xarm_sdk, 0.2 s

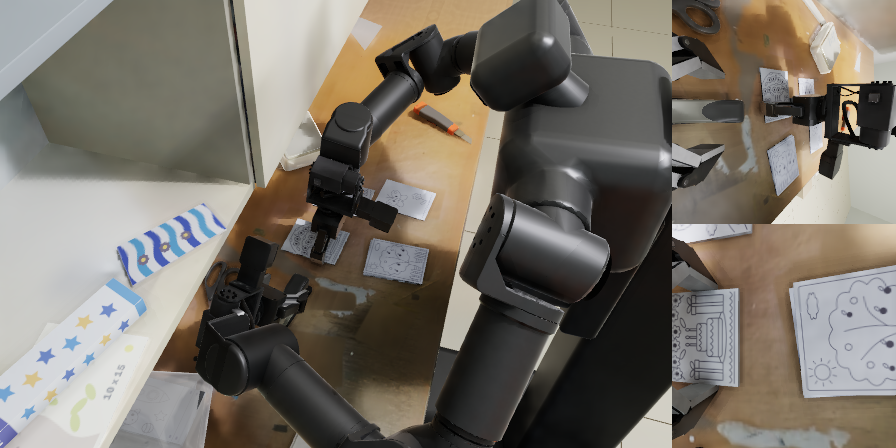R 357 -66 -4, 11 0 -99, 6 100 0, 94. L 377 122 81, -16 -80 -58, -98 20 0, 71. Camera 114 711 962, 18 -65 -74, -96 -28 0
right.set_servo_cartesian([356.6, -66.1, -4.3, 179.9, 6.6, 176.4])
right.set_gripper_position(747)
left.set_servo_cartesian([377.1, 121.6, 80.6, -179.7, -54.6, -101.9])
left.set_gripper_position(565)

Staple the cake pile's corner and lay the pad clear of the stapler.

right.set_servo_cartesian([354.0, -67.2, 4.6, 180.0, 5.9, 176.4])
right.set_gripper_position(639)
left.set_servo_cartesian([377.2, 121.6, 80.6, -179.8, -54.6, -101.9])
left.set_gripper_position(560)
